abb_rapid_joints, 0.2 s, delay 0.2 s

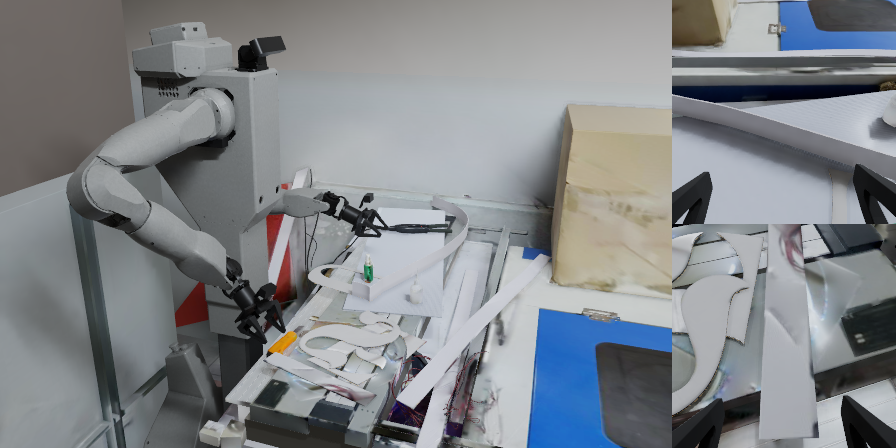R joints -5 -84 70 124 -79 26 -53, 328 -407 71, 75 -24 -62, -30 -95 1, 72. L joints -31 4 2 -125 5 26 -1, 445 235 151, 93 -1 -36, -1 -100 2, 89. Camera 953 -1662 890, -32 88 -34, 94 34 0
T_ROB_R: MoveAbsJ [-5.5,-83.8,69.6,124.0,-78.8,26.1,-52.9], vmax, fine, tool0;
T_ROB_R: g_MoveTo 71.7;
T_ROB_L: MoveAbsJ [-31.0,3.7,1.9,-125.3,5.2,25.6,-0.5], vmax, fine, tool0;
T_ROB_L: g_MoveTo 88.9;

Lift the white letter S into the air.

T_ROB_R: MoveAbsJ [-6.2,-85.4,68.9,126.8,-79.0,25.5,-54.2], vmax, fine, tool0;
T_ROB_R: g_MoveTo 72.1;
